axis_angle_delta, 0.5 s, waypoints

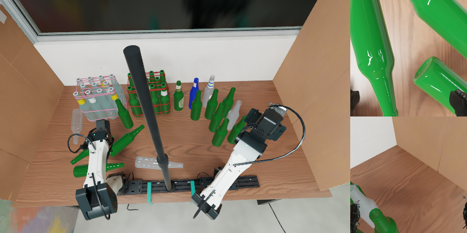R 168 -410 405, 67 -64 -38, -69 -72 0, 91. L 156 346 148, 10 39 -91, 99 -15 5, 90. Camera -200 -23 1008, 55 -1 -84, -4 -100 -1

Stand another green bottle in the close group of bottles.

right position: 0.0 0.0 0.0; rotation: 0.14 -0.41 0.90 0.1; gripper: 9.1
left position: -2.8 5.1 -0.2; rotation: -0.03 0.57 0.82 17.2; gripper: 9.1
